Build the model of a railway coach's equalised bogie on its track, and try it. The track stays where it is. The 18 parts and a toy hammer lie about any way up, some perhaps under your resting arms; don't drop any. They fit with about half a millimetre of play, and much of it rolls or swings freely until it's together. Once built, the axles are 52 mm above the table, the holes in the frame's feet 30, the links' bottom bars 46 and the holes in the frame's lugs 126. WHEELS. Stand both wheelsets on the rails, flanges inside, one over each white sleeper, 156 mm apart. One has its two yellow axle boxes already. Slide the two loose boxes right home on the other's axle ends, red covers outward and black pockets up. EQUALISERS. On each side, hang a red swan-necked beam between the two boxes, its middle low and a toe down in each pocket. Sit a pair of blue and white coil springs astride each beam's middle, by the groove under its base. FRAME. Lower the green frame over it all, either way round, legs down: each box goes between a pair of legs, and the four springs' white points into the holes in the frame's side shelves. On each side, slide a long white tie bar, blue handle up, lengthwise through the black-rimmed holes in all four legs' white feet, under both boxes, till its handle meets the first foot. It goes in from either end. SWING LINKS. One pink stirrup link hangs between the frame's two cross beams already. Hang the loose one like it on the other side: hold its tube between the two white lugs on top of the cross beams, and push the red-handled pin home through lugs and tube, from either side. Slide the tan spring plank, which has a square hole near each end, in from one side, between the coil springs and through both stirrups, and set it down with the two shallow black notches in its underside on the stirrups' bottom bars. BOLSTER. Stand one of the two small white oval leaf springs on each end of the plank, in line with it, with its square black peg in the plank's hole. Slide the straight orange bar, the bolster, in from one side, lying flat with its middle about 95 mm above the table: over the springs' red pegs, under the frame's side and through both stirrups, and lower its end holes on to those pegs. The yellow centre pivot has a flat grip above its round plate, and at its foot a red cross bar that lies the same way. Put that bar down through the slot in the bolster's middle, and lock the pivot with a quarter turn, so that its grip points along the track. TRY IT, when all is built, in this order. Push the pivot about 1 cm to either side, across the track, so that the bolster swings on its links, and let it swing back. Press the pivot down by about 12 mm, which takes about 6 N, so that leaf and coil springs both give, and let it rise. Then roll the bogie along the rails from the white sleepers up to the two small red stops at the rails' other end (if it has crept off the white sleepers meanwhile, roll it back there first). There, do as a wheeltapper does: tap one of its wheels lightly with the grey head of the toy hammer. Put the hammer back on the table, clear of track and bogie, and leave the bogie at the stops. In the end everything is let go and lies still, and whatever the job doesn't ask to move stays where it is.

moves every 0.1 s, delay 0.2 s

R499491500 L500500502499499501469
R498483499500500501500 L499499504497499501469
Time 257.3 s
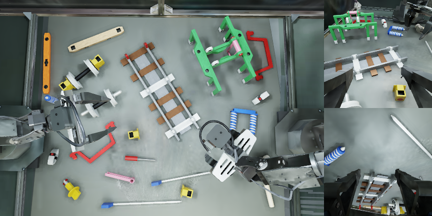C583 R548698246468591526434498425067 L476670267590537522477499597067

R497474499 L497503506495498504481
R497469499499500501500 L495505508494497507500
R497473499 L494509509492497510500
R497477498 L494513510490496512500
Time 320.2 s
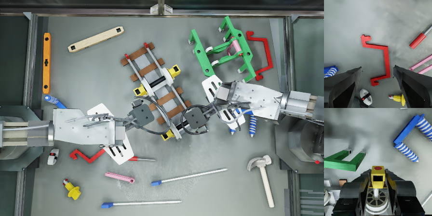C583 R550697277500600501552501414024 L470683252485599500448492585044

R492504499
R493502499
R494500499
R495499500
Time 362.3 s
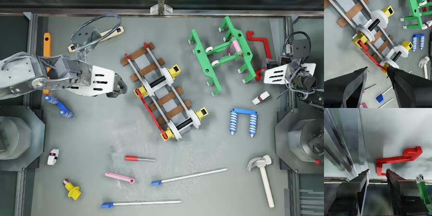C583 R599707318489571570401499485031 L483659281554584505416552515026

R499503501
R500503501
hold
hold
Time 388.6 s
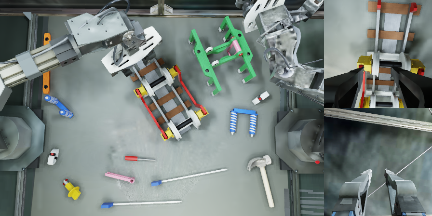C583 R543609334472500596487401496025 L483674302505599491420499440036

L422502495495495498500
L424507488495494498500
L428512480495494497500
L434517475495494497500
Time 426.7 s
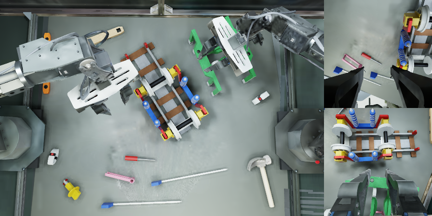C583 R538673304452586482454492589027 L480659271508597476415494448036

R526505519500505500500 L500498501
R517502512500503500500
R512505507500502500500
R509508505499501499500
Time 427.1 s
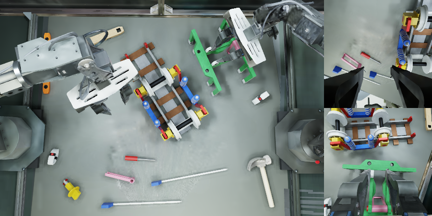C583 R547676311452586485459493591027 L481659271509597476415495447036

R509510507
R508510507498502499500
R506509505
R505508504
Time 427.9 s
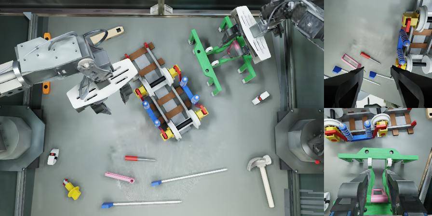C583 R551680313452586484461495592027 L481658271509597476415495447036

R504505503
R504505503499501499500
R502504502
R501503501
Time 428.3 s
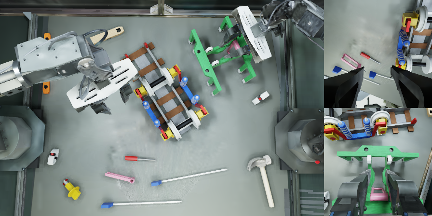C583 R552681314452586484462496592027 L481658271509597476415495447036

hold
hold
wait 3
R500499500500500500539
R500499500500500500539
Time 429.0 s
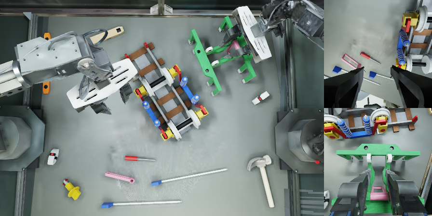C583 R552682314453587484462497592034 L481658271509597476415495447036

R500499500500500500525
R500499501500500501506
hold
hold
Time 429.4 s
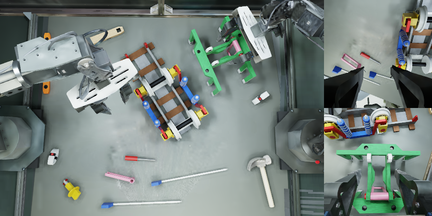C583 R553682314453587483462497592066 L481658271509597476415495447036

hold
hold
hold
R501506501
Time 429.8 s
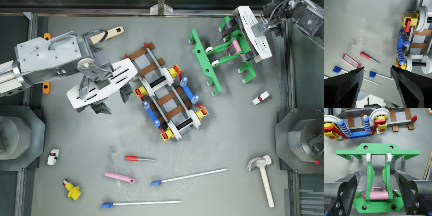C583 R553682315453587484462497592066 L481658271509597476415495447036

R502513502499500499500
R504519502
R505520502498501498500
R504518501
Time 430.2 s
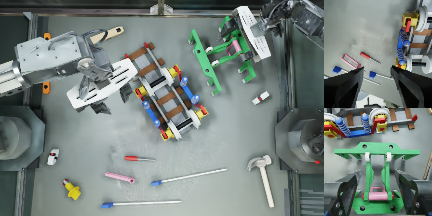C583 R553685315453587483462497592066 L481658271509597476415495447036

R503514500
R502512499
R502511499
R502509499499501500500
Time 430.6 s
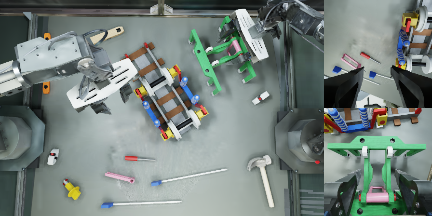C583 R553690316454587483462498592066 L481658271509597476415495447036

R502509498
R502508499
R502508498
R502508499
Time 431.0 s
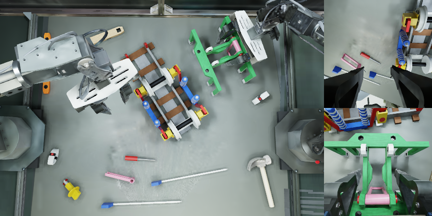C583 R554692316453587483462498593066 L481658271509597476415495447036

R502508498
R502505499
R501503498
R501503498
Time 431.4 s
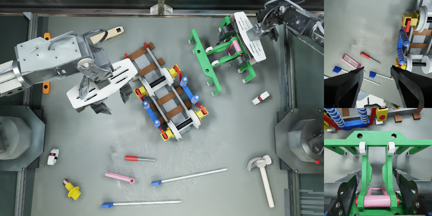C583 R554693316453587483463498593066 L481658271509597476415495447036

R502503499
R501503498
R501501498
hold
hold
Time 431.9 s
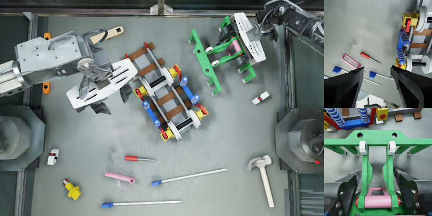C583 R554694316454587482463499593066 L481658271509597476415495447036

hold
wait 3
R500500500500500500460
R500500500499500500460
R500500501500500500460
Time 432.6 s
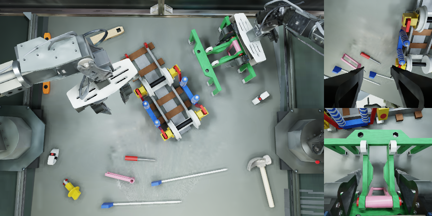C583 R554694316454587482463499593053 L481658271509597476415495447036

R500500501500500500460
R500500501500500500460
hold
hold
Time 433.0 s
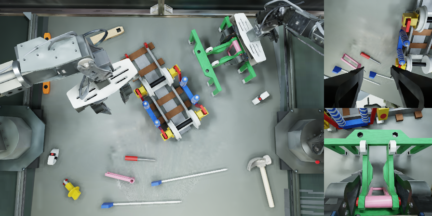C583 R554694316454587482462500593053 L481658271509597476415495447036

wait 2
R498488503501500500490
R497476505502500501490
R494461503503499502490
R493450499504499502490
R489442493503498502490
R485438488503497501490
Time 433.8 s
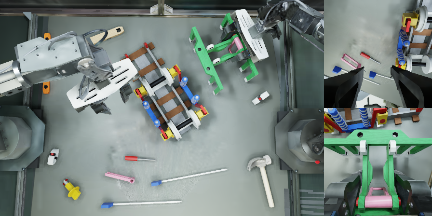C583 R554686316454587482463500593053 L481658271509597476415495447036

R477439479503496501490
R471442472503496502490
R465449467503495502490
R461453463502494502490
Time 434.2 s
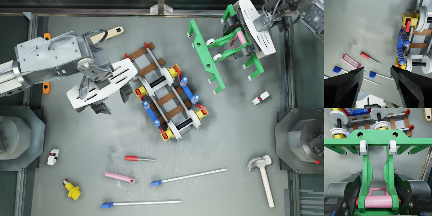C583 R546666309455587481461500592053 L481658271509597476415495447036

R462464465502494502490
R465472467502494502490
R469477471501496502490
R469481472501496502490
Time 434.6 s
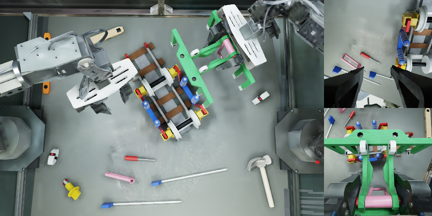C583 R536657299456587478456500590053 L481658271509597476415495447036

R468485471501496501490
R466487470501496501490
R467495470501496502490
R467504471501496502490
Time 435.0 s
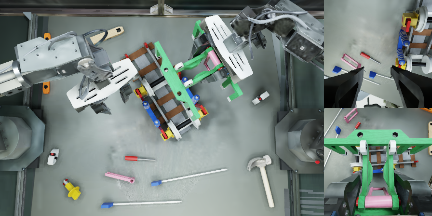C583 R524652288457587476452500588053 L481658271509597476415495447036

R472506476501497502490
R480515481501497502490
R486520487
R491523488500499500490
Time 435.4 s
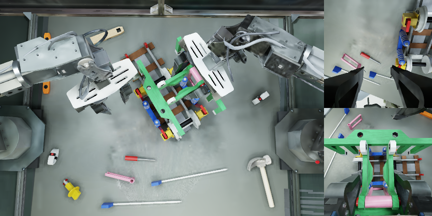C583 R516657280457587475449499586053 L481658271509597476415495447036

R493519490
R495516491
R497513495
R498512496
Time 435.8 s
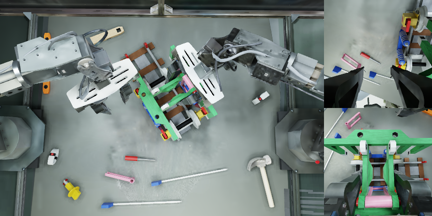C583 R514664279458587475449500586053 L481658271509597476415495447036

R498510496
R498507497
R497504497
R498504497
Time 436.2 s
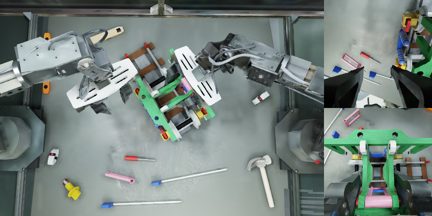C583 R514668279458587475449500586053 L481658271509597476415495447036

R498504496
R499504496
R499505496
R498503496
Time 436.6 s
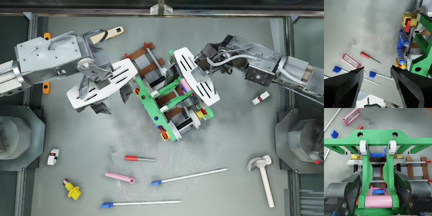C583 R514670279458587475449500586053 L481658271509597476415495447036

R498502496
R498499496
R498498496
R499498496
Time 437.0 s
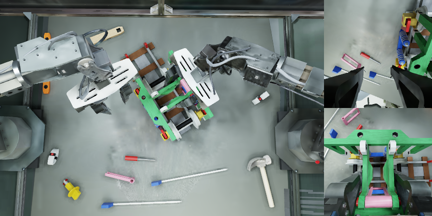C583 R514671279457587475449500586053 L481658271509597476415495447036

R499498496
R499498497
R499498498
hold
R500498500
hold
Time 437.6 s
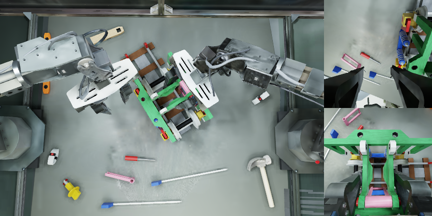C583 R514671278457587474448499585053 L481658271509597476415495447036

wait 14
R501501501
R502503502
R501504502
R501505502
R501505502
R501506502
R501507502
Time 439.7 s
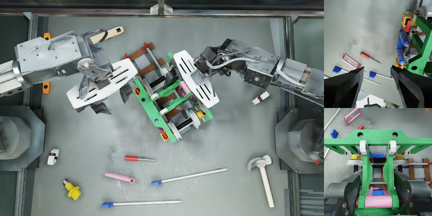C583 R514672278457587475448499585053 L481658271509597476415495447036

R501507502
R501508502
R500509502
R500508502
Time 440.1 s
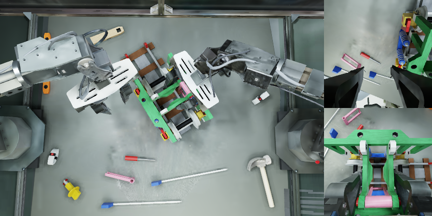C583 R514673278456586475448499585053 L481658271509597476415495447036

R501510502
R501511502
R501511502
R501510501
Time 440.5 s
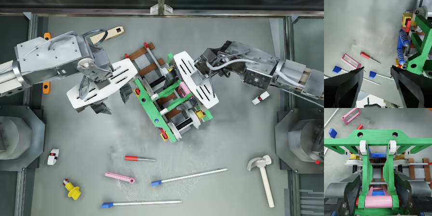C583 R514673278456586475448498585053 L481658271509597476415495447036

R501508502
R501508502
R501508502
R500507503
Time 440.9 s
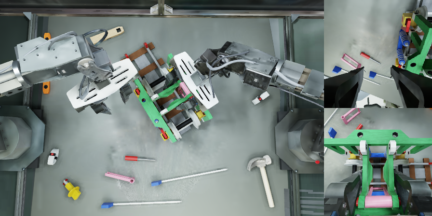C583 R514674278456586475448498585053 L481658271509597476415495447036

R501506501
R501505500
R501506500
R500505501
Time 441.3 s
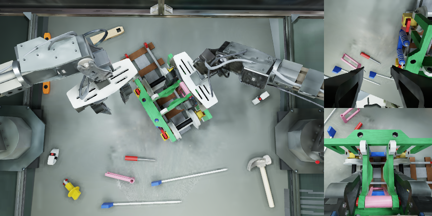C583 R514676278457587475448499585053 L481658271509597476415495447036

R500504500
R500506500
R500505500
R499504501
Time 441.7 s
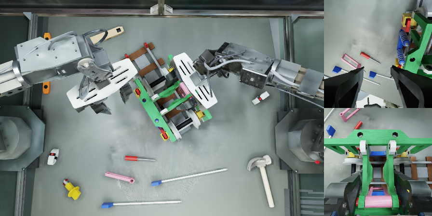C583 R514678278457587475448499585053 L481658271509597476415495447036

R500505500
R500504500
R500505500
R500505500
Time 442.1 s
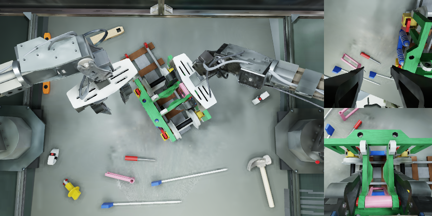C583 R514679278457587475448499585053 L481658271509597476415495447036

R500504500
R499505500
R500506499
R500504500
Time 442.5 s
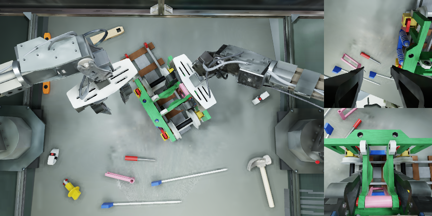C583 R514680279457587475448499585053 L481658271509597476415495447036

R500505500
R500505499
R500504500
R500504500
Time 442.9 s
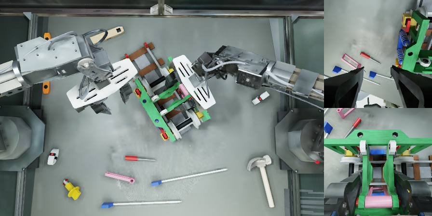C583 R514682279457587475448499585053 L481658271509597476415495447036

R499505499
R500505500
R500505499
R500505499
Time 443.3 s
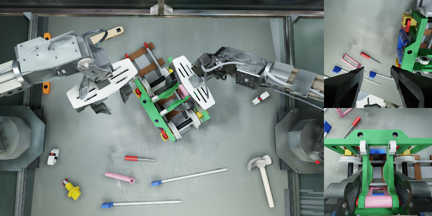C583 R514684279457587475448499585053 L481658271509597476415495447036

R500505500
R499504499
R500506499
R499504499
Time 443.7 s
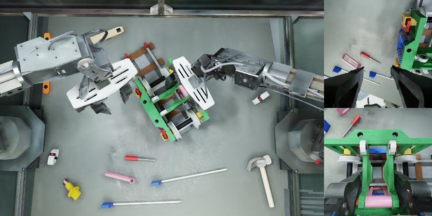C583 R514685279457587475448499585053 L481658271509597476415495447036

R500505500
R500504499
R500504499
R500504500
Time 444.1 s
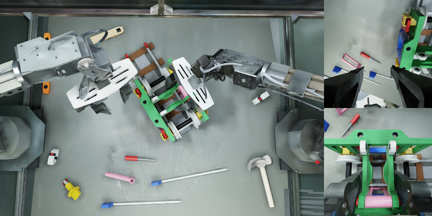C583 R514687279457587475448499585053 L481658271509597476415495447036

R500506499
R500505499
R500505499
R500505499
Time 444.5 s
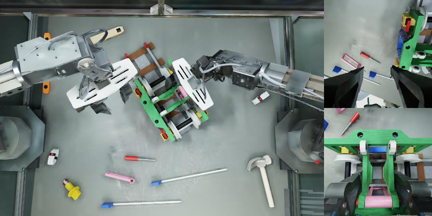C583 R514688279457587475448499585053 L481658271509597476415495447036

R500504499
R500502499
hold
hold
